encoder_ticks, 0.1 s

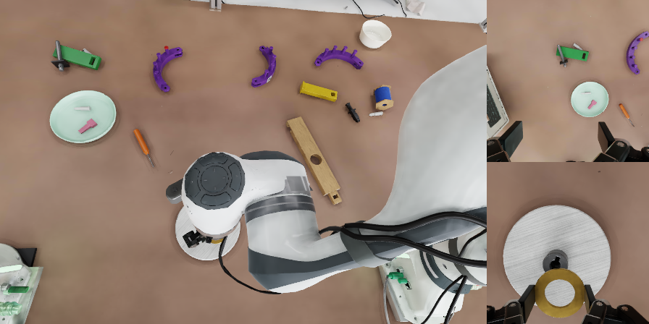R joints 44 20 35 -128 -19 143 63, 81 5 80, 0 0 -100, 52 -86 0, 61. L joints -2 8 -4 -78 1 83 0, 575 491 475, -7 1 -100, -8 -100 0, 88. Camera -3 7 706, 38 -11 -92, -4 -99 10
2552,2278,2451,588,1835,3678,2760,61,2030,2144,2008,1164,2062,2987,2049,88

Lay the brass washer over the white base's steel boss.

2566,2292,2436,602,1816,3680,2782,21,2030,2144,2008,1164,2062,2987,2049,88
